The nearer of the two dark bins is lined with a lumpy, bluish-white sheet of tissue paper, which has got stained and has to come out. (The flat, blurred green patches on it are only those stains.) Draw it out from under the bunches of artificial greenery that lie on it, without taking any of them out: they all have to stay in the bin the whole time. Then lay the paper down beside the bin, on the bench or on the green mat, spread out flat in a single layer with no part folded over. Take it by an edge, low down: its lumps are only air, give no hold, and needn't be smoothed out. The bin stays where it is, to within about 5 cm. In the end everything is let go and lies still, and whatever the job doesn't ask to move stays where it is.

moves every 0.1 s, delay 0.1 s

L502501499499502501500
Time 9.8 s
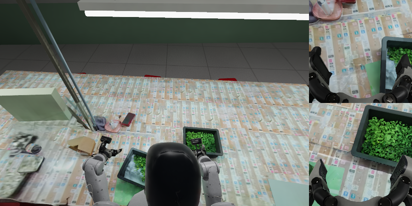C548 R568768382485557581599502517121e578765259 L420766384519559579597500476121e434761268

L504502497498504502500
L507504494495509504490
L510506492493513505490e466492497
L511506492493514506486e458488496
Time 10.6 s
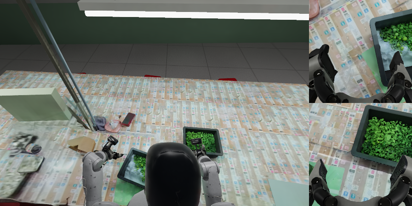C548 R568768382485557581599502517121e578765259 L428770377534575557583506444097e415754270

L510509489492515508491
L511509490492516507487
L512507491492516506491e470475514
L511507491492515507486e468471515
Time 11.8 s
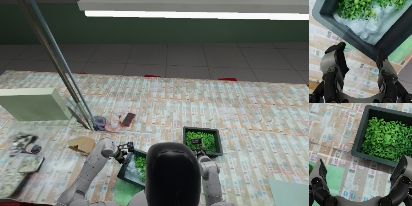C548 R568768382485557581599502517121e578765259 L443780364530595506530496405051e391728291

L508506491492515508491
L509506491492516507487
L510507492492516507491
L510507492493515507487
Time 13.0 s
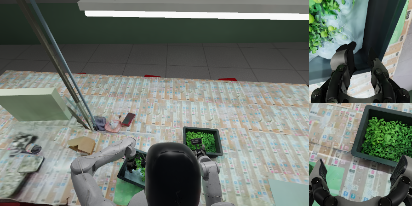C548 R568768382485557581599502517121e578765259 L454799350500595468478469408020e404704322

L483516498498506507500e524478519
L491514497498505504500
L496512496498504503500
L496509497499503503500
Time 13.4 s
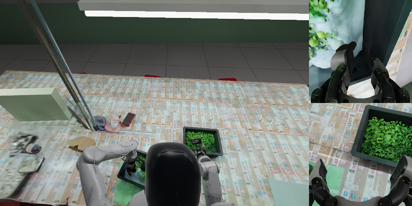C548 R568768382485557581599502517121e578765259 L451805348491593465473464411020e414694330

L499508498499502501500
L499507497
L498506498499502501500
L499506498499502501500
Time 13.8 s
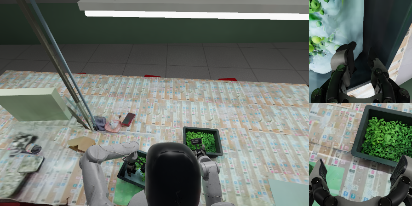C548 R568768382485557581599502517121e578765259 L450808347489593464471462412020e417695332

L498506498499503502500
L498505498
L499502499
hold
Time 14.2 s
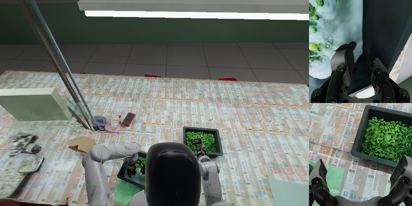C548 R568768382485557581599502517121e578765259 L450810346487592463469461413020e420695333

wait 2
L499503499
L498505498
L498506496
L498506496
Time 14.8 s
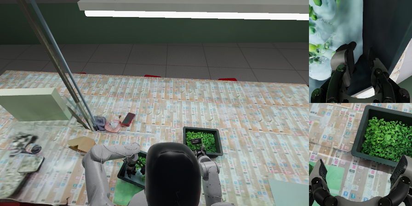C548 R568768382485557581599502517121e578765259 L450812346486592464469461413020e421695333

L498506496e508496504
L499506497e510494505
L496504499
L497505498
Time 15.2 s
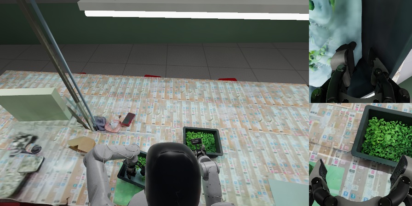C548 R568768382485557581599502517121e578765259 L449814345486592463469461413020e423695334

L498506497
L498507497e508499503
L499507499e511498504
L498503502
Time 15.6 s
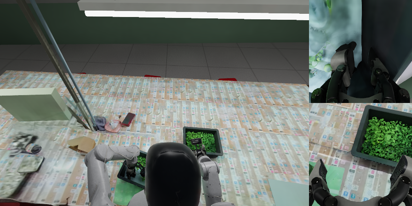C548 R568768382485557581599502517121e578765259 L449817344487592463469461413020e424695334

L498504502
L499506501
L500505499e510498503
L501505499e512497504
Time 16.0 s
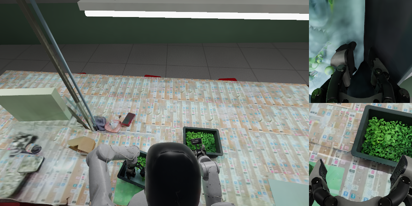C548 R568768382485557581599502517121e578765259 L448818344487592464469461413020e426696335

L500500500
L500500500
hold
hold
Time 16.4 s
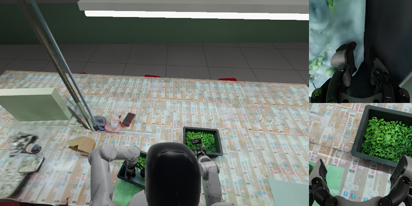C548 R568768382485557581599502517121e578765259 L448819344486592464469461413020e429695336

L500502500500500500481
L500503500500500500481
L500502499500500500492
L500501499500500500493
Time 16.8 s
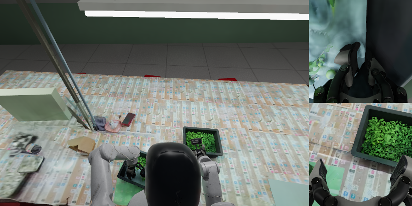C548 R568768382485557581599502517121e578765259 L448819344486592464469461413008e429695336

L500501500500500500493
hold
L500494500
L500488501
L501476504502500499493
L501466506503500499493
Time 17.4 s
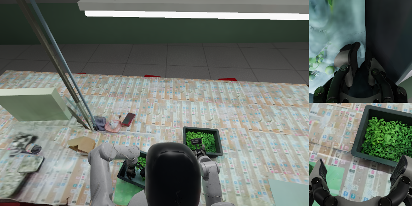C548 R568768382485557581599502517121e578765259 L449815344487592464469462413008e428690335

L502459509505500498493e494458496
L503457510506500498493e494456493
L502457510507500498493
L503458511508500498493
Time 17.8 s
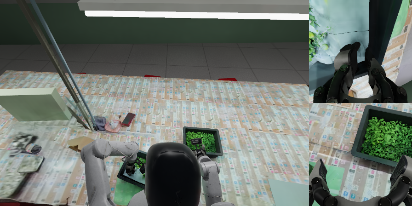C548 R568768382485557581599502517121e578765259 L450799347490595472468470410008e424675332

L504461510509500498493
L505464511509500499493
L505467509509500499493
L505469510509501499493
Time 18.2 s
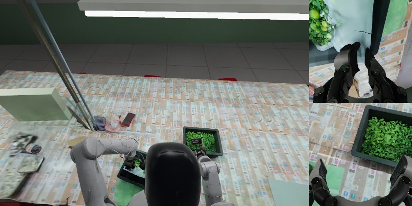C548 R568768382485557581599502517121e578765259 L452786351492598482467480408008e420664328

L505469508508501500493
L506469509509500500493
L507467510510501500493
L506466510511501500493
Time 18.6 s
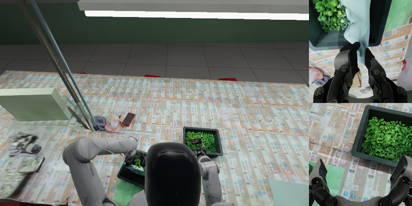C548 R568768382485557581599502517121e578765259 L454773354492600494467492406008e418654321

L505462511513501502493
L504458512515501504493
L502456514515501507493
L499456515514500509493
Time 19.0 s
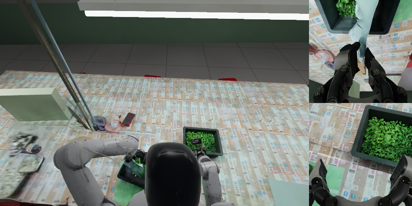C548 R568768382485557581599502517121e578765259 L455756359486598516466510407008e419642312

L495457518514499511493
L493458519513498512493
L493461517512498512493e513486489
L494462517512498511493e510490490
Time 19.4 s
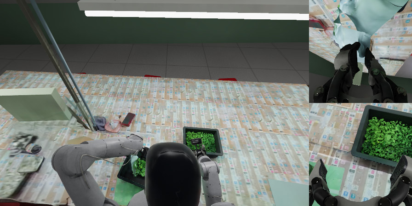C548 R568768382485557581599502517121e578765259 L452741365472591531466521408008e424634306

L498473512508499507493
L499482509506499505493
L500491504503500502493
L501496502
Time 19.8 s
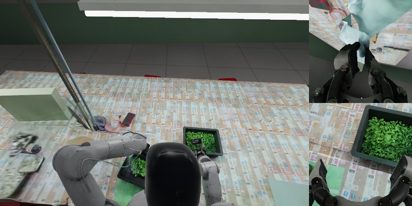C548 R568768382485557581599502517121e578765259 L451732370462584540465528410008e428631303

hold
hold
hold
hold
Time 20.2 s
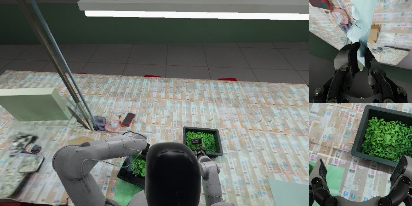C548 R568768382485557581599502517121e578765259 L451731370463583540465528411008e428631303

hold
hold
hold
hold
